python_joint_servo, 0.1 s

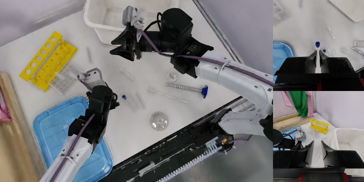R joints 17 86 56 22 -40 -6, 395 -79 243, 55 83 -11, 83 -55 0, 27. L joints -47 99 57 -5 -14 -33, 310 7 62, 63 -33 -71, -22 -95 24, 10. Camera 141 -27 741, 19 -9 -98, -47 -88 -1
right.servo_j([0.290, 1.506, 0.974, 0.381, -0.692, -0.103])
right.gripper.move(0.027)
left.servo_j([-0.816, 1.729, 0.993, -0.079, -0.237, -0.584])
left.gripper.move(0.010)

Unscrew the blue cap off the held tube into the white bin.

right.servo_j([0.367, 1.407, 0.804, 0.503, -0.569, -0.049])
right.gripper.move(0.028)
left.servo_j([-0.819, 1.617, 0.873, 0.141, -0.206, -0.446])
left.gripper.move(0.000)
